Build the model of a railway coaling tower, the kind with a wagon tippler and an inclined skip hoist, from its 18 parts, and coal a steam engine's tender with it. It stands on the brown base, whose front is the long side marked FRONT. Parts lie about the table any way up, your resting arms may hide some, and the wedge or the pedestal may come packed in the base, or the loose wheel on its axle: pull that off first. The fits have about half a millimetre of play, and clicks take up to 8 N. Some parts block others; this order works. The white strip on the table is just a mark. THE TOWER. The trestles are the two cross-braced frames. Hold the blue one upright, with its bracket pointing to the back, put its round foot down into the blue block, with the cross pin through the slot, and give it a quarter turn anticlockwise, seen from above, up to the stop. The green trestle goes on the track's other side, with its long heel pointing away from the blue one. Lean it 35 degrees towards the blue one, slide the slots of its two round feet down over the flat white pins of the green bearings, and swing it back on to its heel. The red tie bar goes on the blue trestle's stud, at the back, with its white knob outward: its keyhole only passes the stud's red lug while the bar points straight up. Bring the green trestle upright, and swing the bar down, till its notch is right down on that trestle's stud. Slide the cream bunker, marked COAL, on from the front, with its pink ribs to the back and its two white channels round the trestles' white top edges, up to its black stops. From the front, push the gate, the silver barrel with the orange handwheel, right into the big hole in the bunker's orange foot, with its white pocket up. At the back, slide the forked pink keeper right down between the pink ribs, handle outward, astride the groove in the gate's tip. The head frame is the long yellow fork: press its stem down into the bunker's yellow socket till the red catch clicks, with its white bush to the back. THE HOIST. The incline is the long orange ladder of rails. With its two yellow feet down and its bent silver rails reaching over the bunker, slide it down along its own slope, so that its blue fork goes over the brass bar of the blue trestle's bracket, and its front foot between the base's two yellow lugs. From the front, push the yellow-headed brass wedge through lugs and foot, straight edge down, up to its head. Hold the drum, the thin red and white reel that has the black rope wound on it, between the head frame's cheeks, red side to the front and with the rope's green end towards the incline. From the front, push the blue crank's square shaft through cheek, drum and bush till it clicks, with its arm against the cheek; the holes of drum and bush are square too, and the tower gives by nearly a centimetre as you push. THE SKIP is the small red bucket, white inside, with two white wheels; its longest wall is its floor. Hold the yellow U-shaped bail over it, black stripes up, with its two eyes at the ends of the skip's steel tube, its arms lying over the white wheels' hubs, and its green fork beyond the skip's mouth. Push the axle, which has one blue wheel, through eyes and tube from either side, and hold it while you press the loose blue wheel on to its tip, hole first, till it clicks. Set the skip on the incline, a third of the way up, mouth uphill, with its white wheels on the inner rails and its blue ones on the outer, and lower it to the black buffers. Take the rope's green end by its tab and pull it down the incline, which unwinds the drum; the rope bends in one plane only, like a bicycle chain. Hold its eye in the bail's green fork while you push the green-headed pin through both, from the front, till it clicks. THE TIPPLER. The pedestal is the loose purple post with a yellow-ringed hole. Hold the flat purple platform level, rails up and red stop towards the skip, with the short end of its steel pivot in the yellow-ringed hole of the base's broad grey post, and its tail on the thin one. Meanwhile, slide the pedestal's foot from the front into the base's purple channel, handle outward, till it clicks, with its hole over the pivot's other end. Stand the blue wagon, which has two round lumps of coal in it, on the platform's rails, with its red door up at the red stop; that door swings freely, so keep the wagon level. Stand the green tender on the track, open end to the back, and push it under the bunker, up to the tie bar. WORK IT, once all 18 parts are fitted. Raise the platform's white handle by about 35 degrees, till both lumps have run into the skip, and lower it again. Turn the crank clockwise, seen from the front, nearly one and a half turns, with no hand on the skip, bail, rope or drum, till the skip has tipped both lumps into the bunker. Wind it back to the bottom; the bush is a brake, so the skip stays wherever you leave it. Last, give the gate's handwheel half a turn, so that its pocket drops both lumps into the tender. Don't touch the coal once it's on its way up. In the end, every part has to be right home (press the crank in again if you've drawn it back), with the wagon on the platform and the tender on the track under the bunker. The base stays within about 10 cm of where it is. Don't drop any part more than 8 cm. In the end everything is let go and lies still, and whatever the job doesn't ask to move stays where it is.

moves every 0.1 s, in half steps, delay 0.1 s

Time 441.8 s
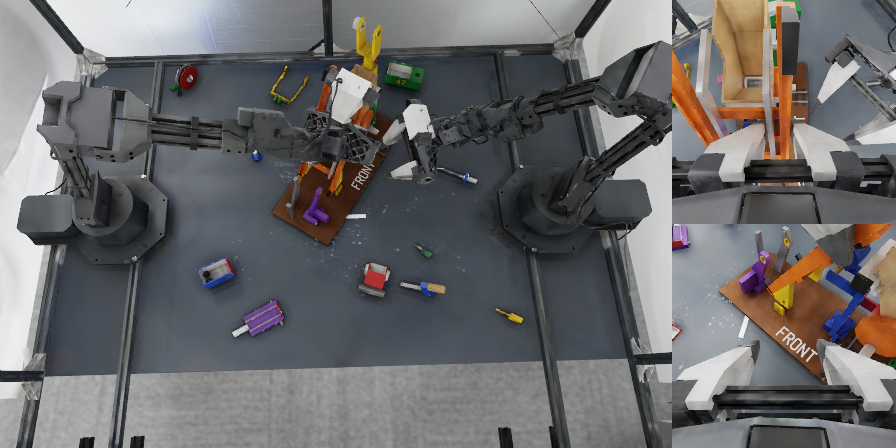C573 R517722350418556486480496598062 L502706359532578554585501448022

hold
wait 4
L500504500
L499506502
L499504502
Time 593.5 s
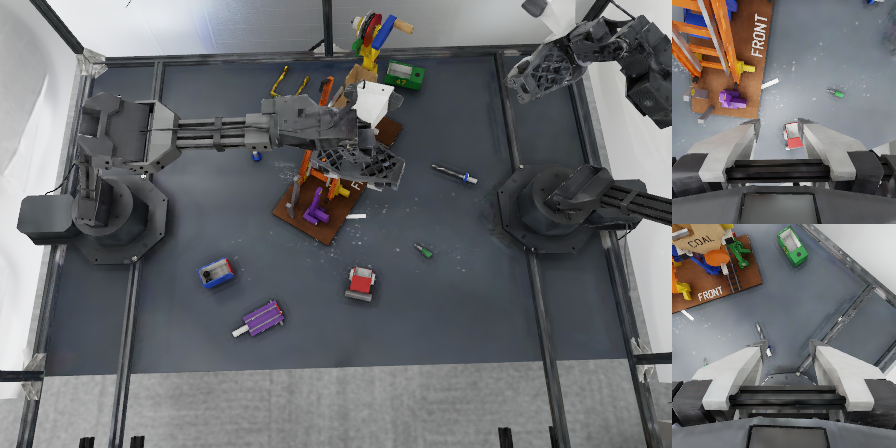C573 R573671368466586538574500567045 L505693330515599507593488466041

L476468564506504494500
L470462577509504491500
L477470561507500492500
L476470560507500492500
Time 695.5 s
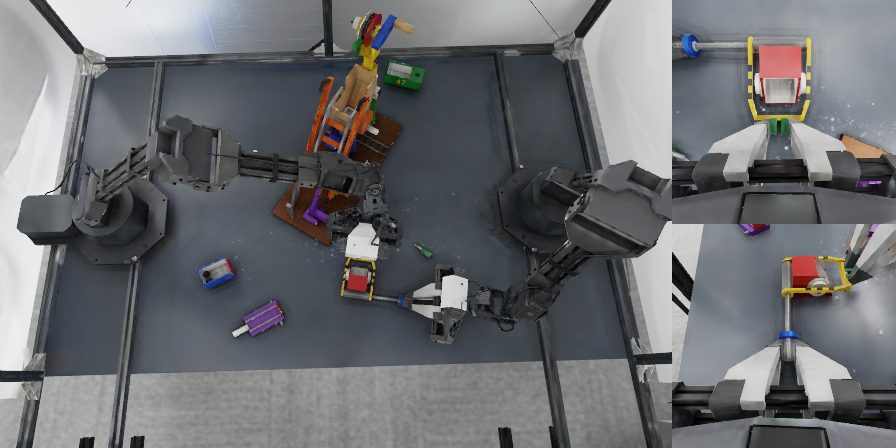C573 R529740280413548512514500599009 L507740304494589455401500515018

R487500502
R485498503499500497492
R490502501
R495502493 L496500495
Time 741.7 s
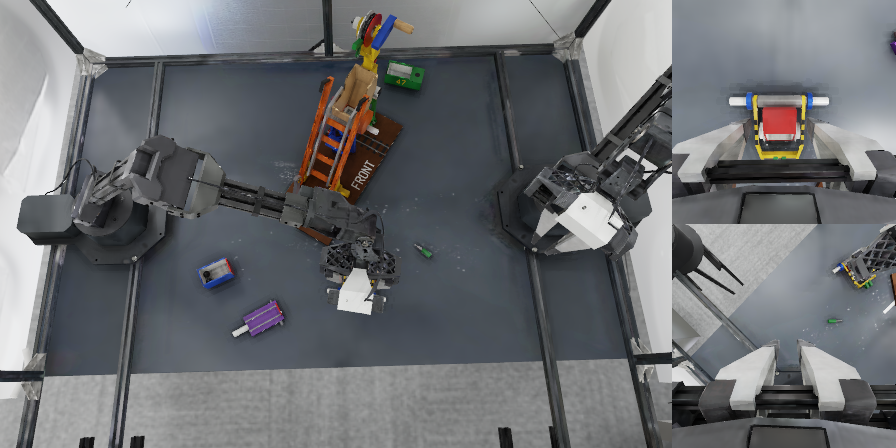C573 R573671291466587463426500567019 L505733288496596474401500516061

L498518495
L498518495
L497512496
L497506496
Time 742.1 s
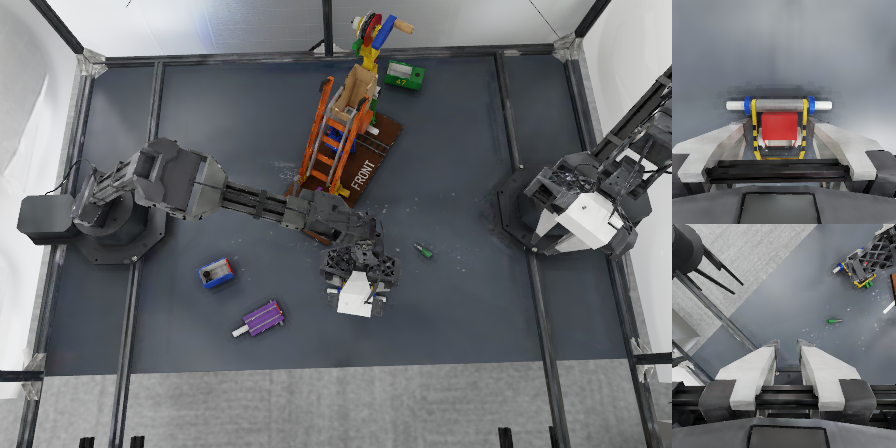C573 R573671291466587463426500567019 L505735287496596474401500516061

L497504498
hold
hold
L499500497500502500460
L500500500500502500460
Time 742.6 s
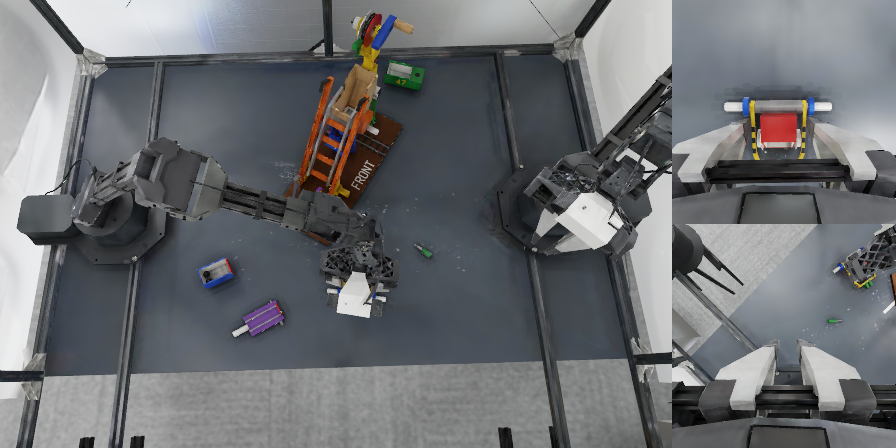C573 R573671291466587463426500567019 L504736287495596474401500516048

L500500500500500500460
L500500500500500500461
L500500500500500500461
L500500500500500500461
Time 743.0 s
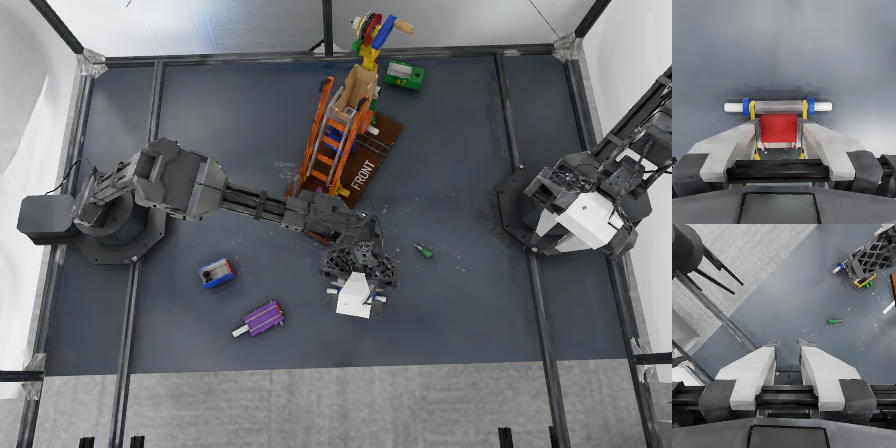C573 R573671291466587463426500567019 L504736287495596474401500516040

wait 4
R472504505502506505500 L500488500
R445506508505510512500 L500476500
R424510517507516516500 L500468500
R419512521512516516500 L502456501
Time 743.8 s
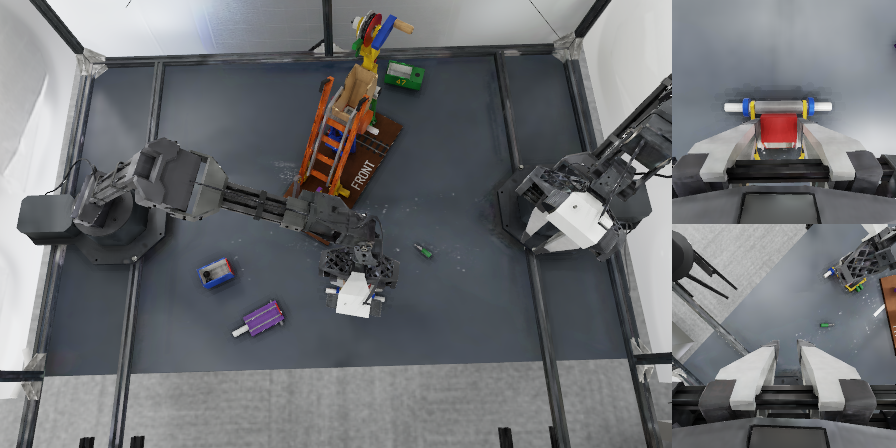C573 R565671292460585467430494571019 L503736287493596474401498517040

R417512525512516516500 L508444502
R445508517508510511500 L513446501500500491490
R446508523508510511500 L511442509504500489490
R440508530511510513500 L509442517508502486490
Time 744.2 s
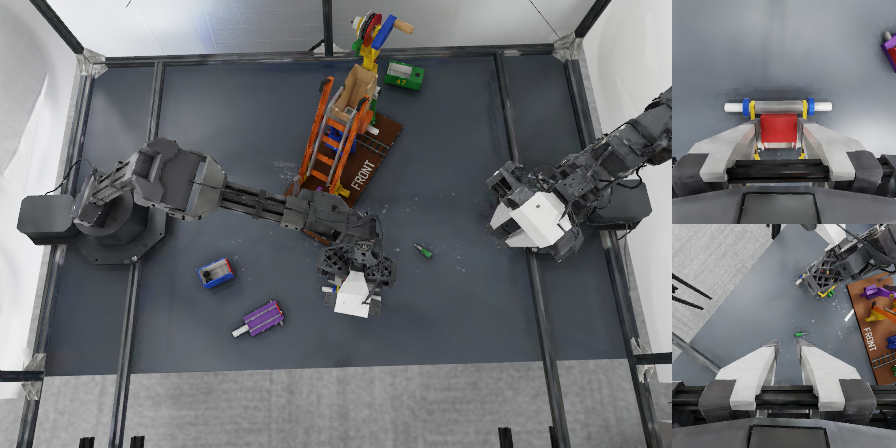C573 R554673296451584475435485575019 L502733288492597475402496518040

R427512540514512512500 L505440524510502487490
R449508529509510509500 L502452517508502491490
R452508533510510510500 L497460521509502491490
R446506539512508511500 L494460527510504490490
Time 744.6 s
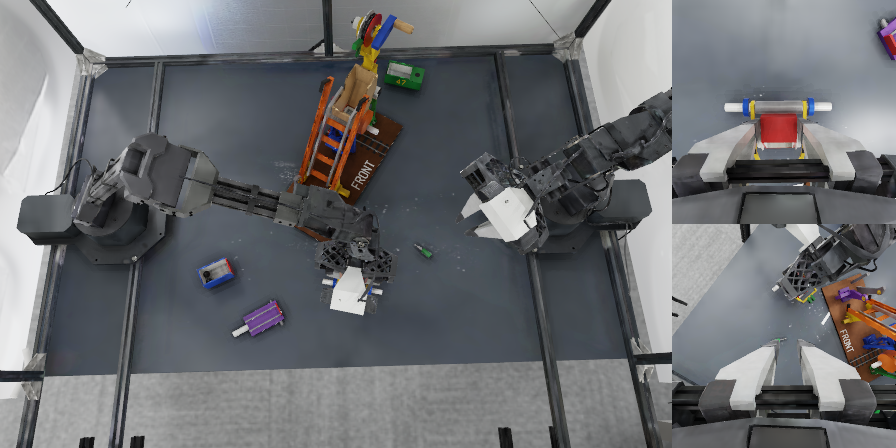C573 R543675301445582484441476577019 L502729291494598481402498520040

R435512551514510512500 L492456530513504489490
R455508539509510508500 L498460524510502490490
R460508539511508509500 L494460531513504489490
R454508545513508510500 L490458538517506486490
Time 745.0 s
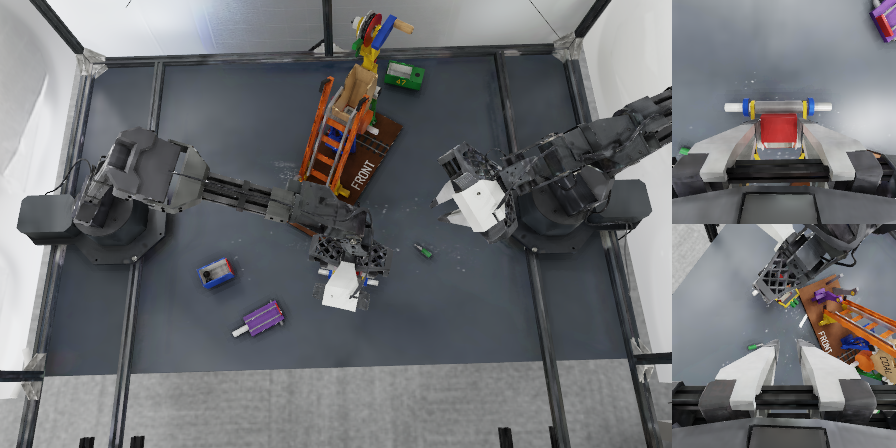C573 R534677308440580493446467578019 L500727295496599488402499522040

R444510558515510511500 L488452546519508486490
R461508545512508507500 L494460536516506488490
R465510547512506507500 L491460536516506488490
R461510554514506508500 L488456546521508487490
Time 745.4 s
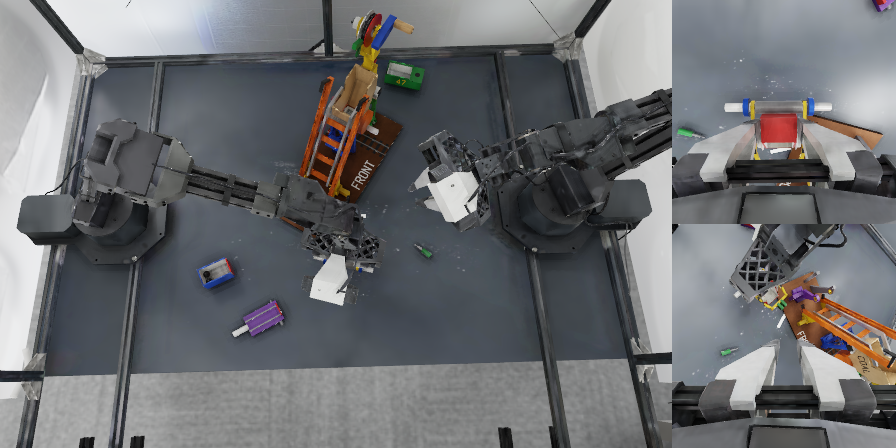C573 R526679317437577502451458577019 L497723302500600499403500526040

R456510567516508509500 L485450556524510486490
R470508550510506506500 L491460541518506489490
R474510550511504504500 L489462540518506489490
R472514558514504503500 L486458549521508487490
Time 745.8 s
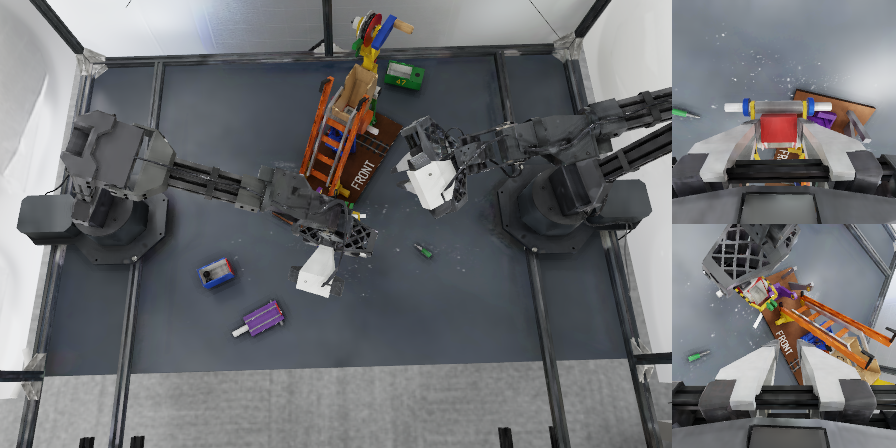C573 R519681326435575510455451574019 L494719309504599510405501530040

R466514573516508504500 L484454557525510484490
R478508552511506504500 L490460543518506487490
R483508548511504504500 L488460550520508488490
R482508549511502504500 L481456563528510486490
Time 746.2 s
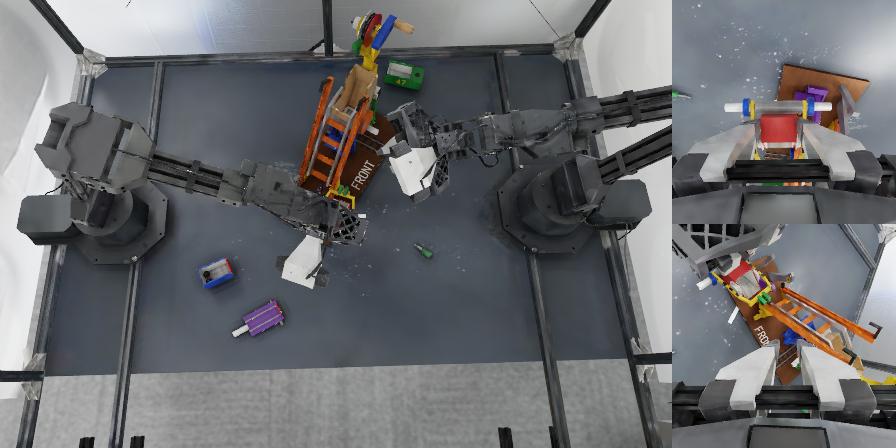C573 R514684336434573518458444571019 L491715316510597522407502535040

R486508545510504503500 L483458559526508487490
R494502527505504503500 L483458564527508485490
R501500507 L478456572531510485490
R503496499 L484460562526508487490
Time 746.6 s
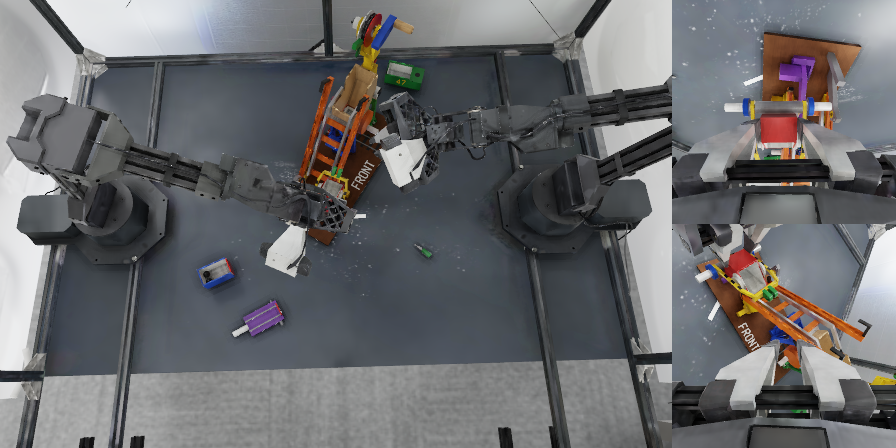C573 R511685342434572522459441569019 L487709325518592536410501543040

R505496498 L481460567528508486490
R504496497 L478460572531510485490
R505498498 L482464561526508487490
R504496497 L489492553520506488490
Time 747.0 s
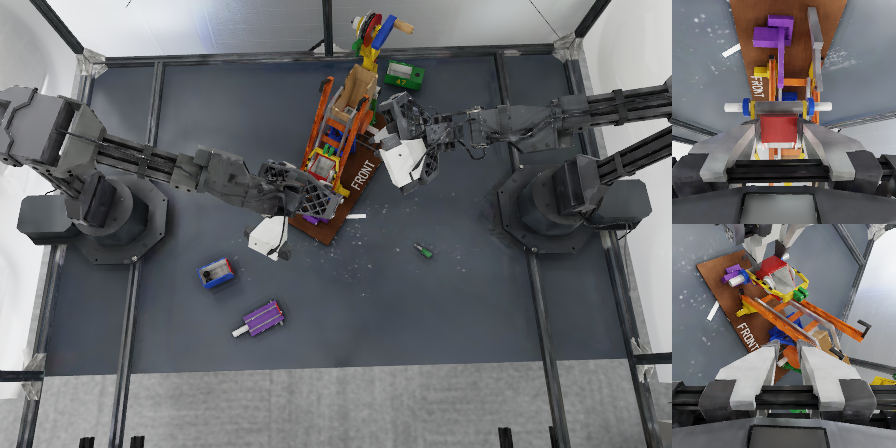C573 R511685342434572522459440569019 L483705333525585547412499548040

R504498497 L491516545517504491490
R505496498 L494524540516504493490
R503498499 L496518532513504493490
L502514529507502495490
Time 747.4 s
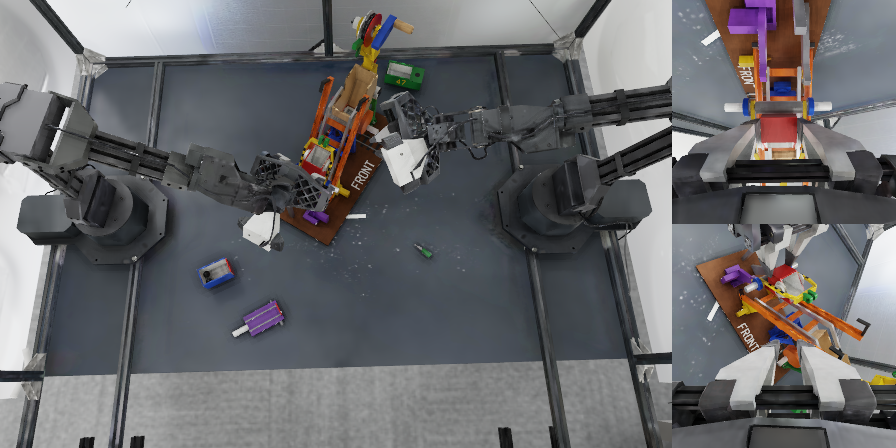C573 R512685342433571523460440569019 L481708339531579553414499551040

L508510527
L509510528
L509512525
L510514524
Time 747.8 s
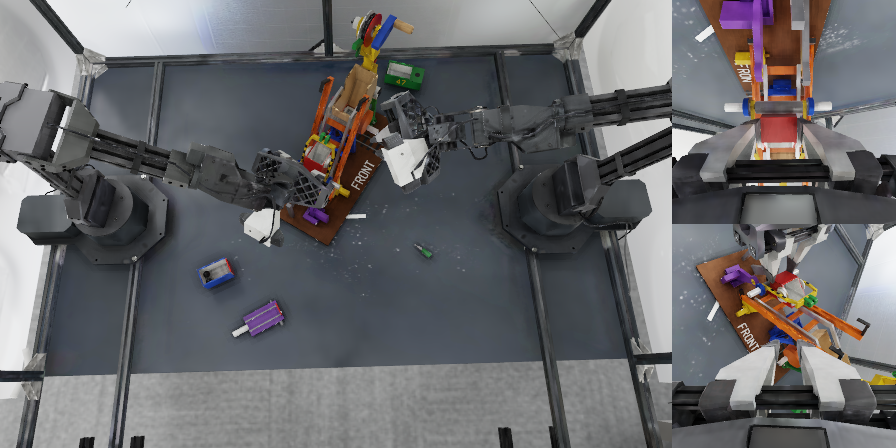C573 R512685342433571522460440569019 L482710342532578553415500552040

L508516523
L509514525
L507510520
L505508516
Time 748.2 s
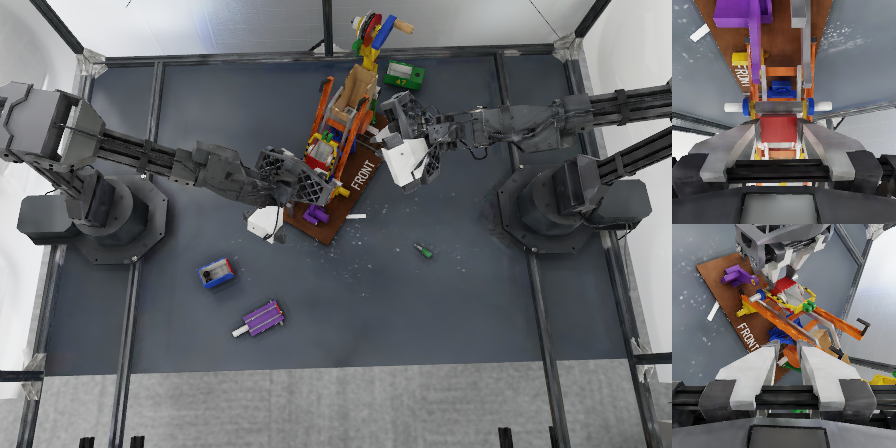C573 R512685342433571522460440569019 L483712344532578553415499552040

L504502514
L503502511
L505502512
L505502512
L501502510
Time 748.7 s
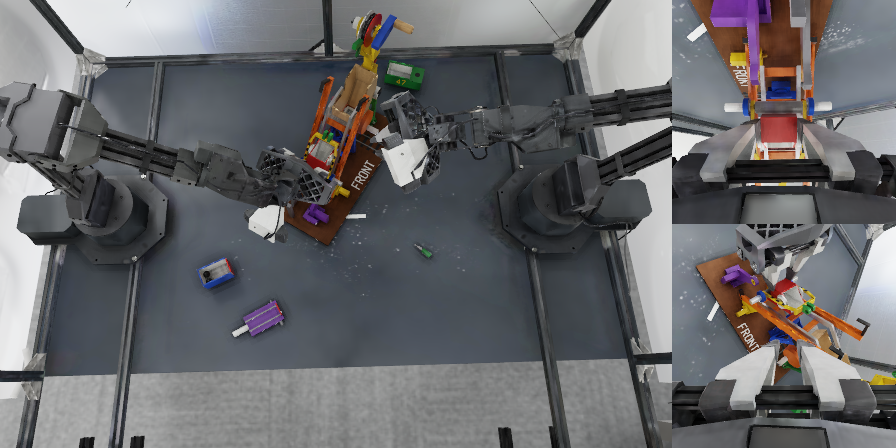C573 R512685342433571522460440569019 L483712345532578554414499552040

L503498506
hold
hold
hold
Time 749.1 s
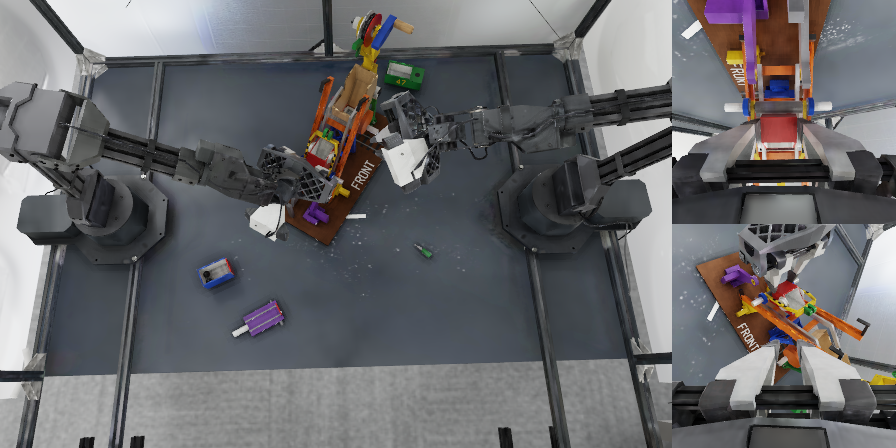C573 R512685342433571522460440569019 L483713346532578555414498552040

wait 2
L504500505
L507504508
L506506510
L504502505
L504498500
L503498499
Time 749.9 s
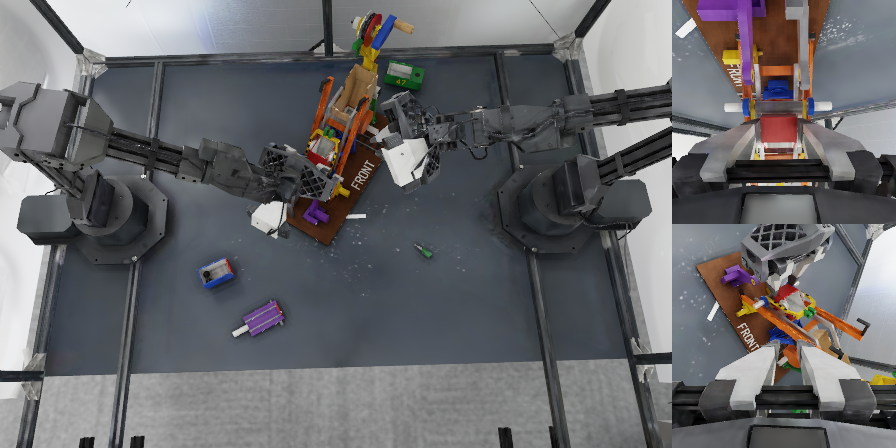C573 R512685342433571522460440569019 L484714347531578555414498551040

L503498499
L503498499
L504498497
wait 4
L502500501
hold
L501504503
L503504504500498500490
L502504505
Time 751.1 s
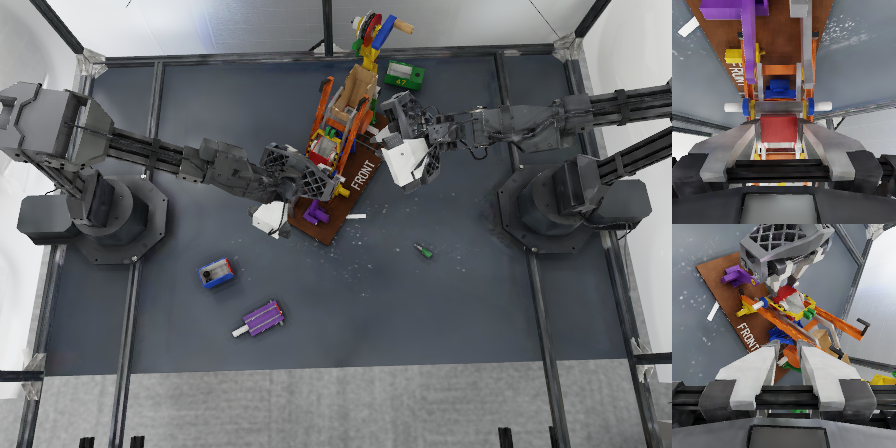C573 R512685342433571522460440569019 L485714347532577555414499552040

L503502506
L502502508
L502502508
L502502508
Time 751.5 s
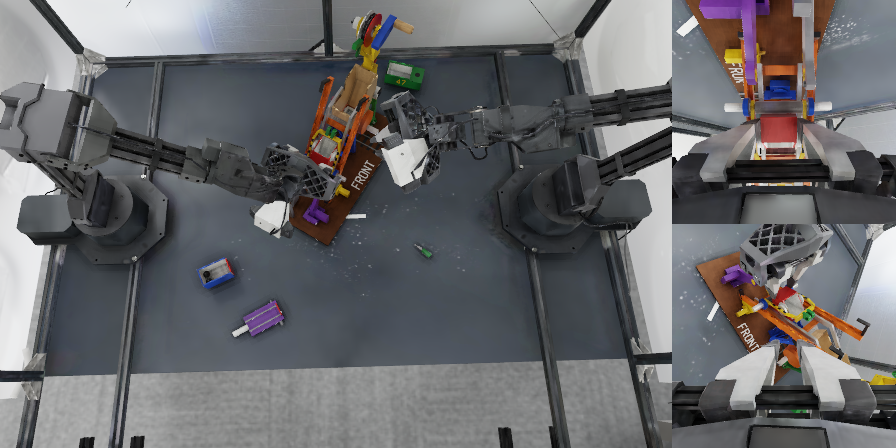C573 R512685342433571522460440569019 L485714348531578555414499551040

L502504508
L503502506
L502502508
L502502505
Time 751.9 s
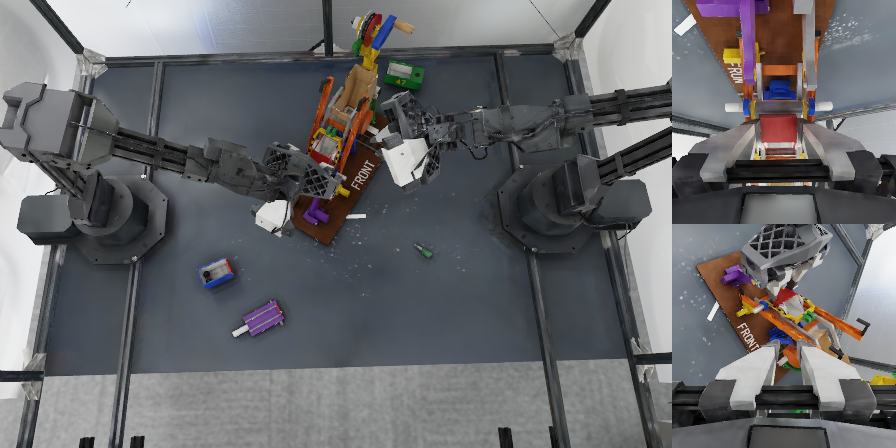C573 R512685342433571522460440569019 L485715348531578555414499551040

L502500505
hold
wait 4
R502472501500500500521
R500444500500502500521
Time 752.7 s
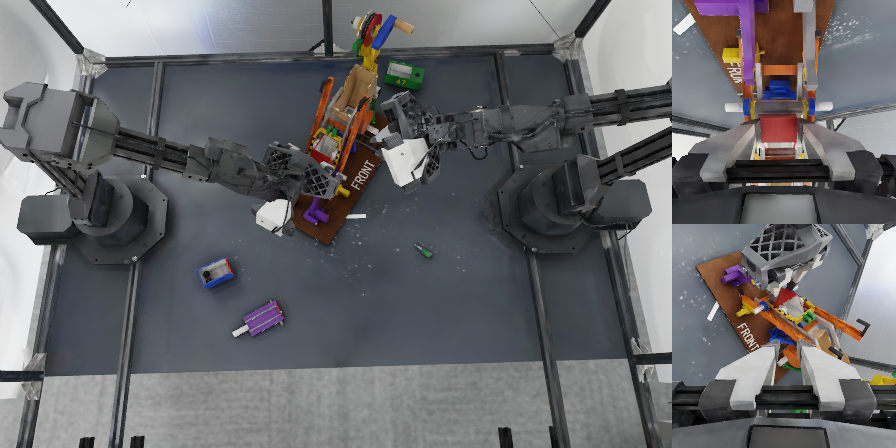C573 R512685342434572522459441569028 L486715348531577555414499551040

R490434506490514501511
R482442508482526499500
R476464510476534498500
R474480510474536497500
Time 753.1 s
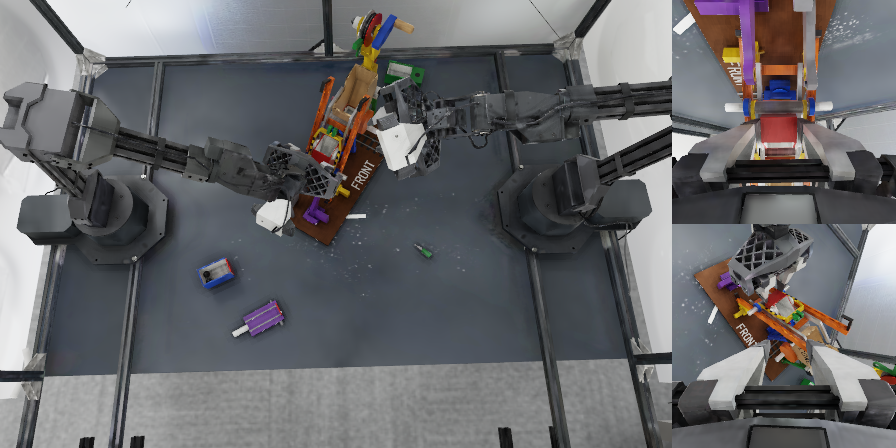C573 R510676343438574525468447578039 L486715348532577555414499551040

R473488512476538498500
R473490515479540497500
R475492516479540497500
R477492517479540500500
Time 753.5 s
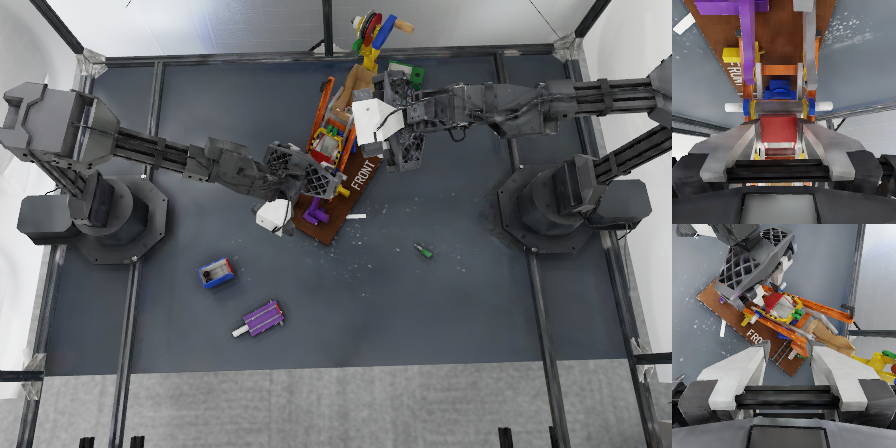C573 R506675345446579527487460591039 L486715348532577555414499551040

R477492517479540500500
R477492517482540499500
R477494517482540499500
R478492515484540500500
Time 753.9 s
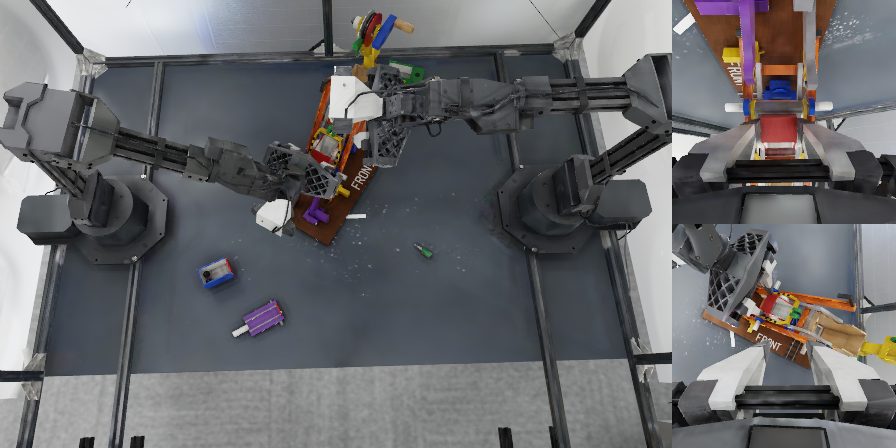C573 R502675346454583530510471595039 L486715348532577555414499551040

R480492516484542500500
R480492516486542501500
R481494517487542502500
R481494517487544502500
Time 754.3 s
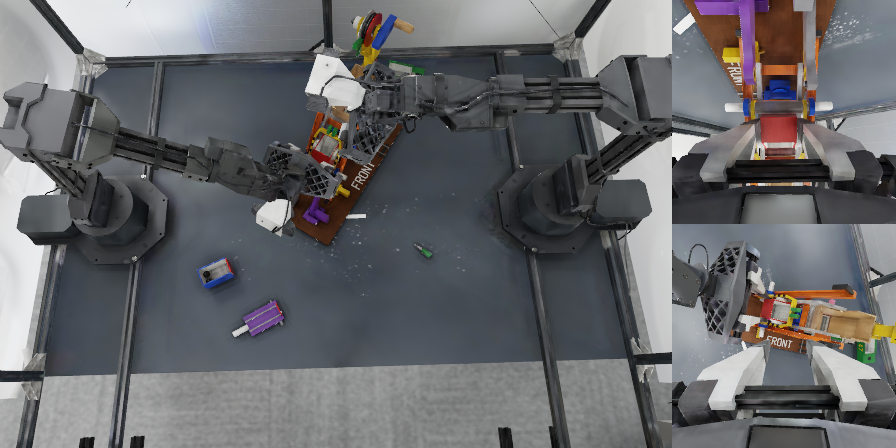C573 R499676348462587533534480592039 L486715348532577555414499551040

R482494515487544502500
R484494516489544503500
R486494517490542501500
R486496517492542502500
